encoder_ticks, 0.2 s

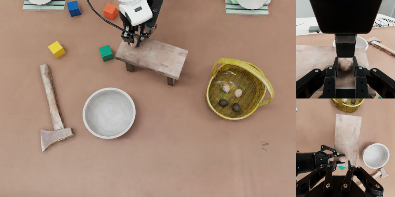R joints 36 16 18 -102 -6 118 -19, 380 -25 263, 0 0 -100, 97 -25 0, 49. L joints -52 21 -19 -126 113 117 -145, 380 -25 208, 93 -24 -29, -25 -97 0, 32. Camera 873 49 1033, -31 -2 -95, -3 100 -1
2462,2231,2252,883,1977,3386,1829,49,1455,2289,1834,610,3329,3378,399,32

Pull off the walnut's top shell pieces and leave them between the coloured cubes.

2462,2241,2251,874,1973,3402,1831,49,1458,2288,1833,606,3330,3388,397,0
